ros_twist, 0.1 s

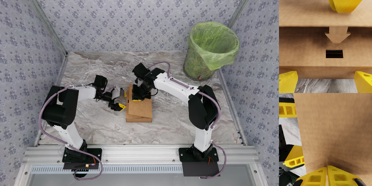R 281 27 107, -4 45 -89, -1 -90 -45, 0. L 298 93 50, -2 -86 -51, -100 1 2, 70. Camera -112 -1 853, 50 0 -87, 0 -100 -1

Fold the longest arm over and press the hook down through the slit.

right_twist: {linear: {x: 0.001, y: 0.003, z: -0.001}, angular: {x: 0.00, y: 0.00, z: 0.00}}
right_gripper: {position: 0.000}
left_twist: {linear: {x: 0.000, y: 0.000, z: 0.000}, angular: {x: 0.00, y: 0.00, z: 0.00}}
left_gripper: {position: 0.070}
